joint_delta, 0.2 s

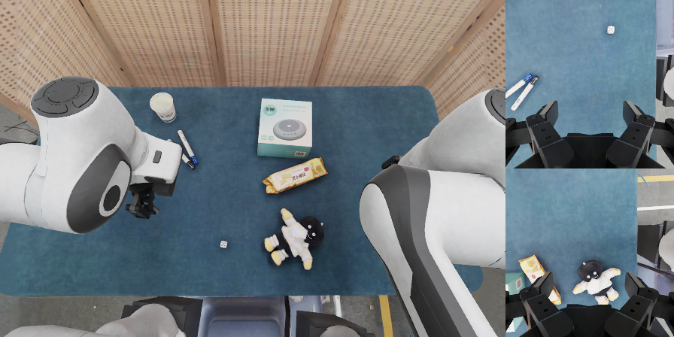R joints 0 -40 0 -154 -1 112 44, 322 -255 299, -3 -2 -100, -100 -2 3, 85. L joints -3 -40 -3 -158 -2 117 42, 316 217 269, -3 0 -100, -100 3 3, 76. Camera 159 -9 851, 37 4 -93, 10 -99 0

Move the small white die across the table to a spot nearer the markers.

L438508414397453615409493
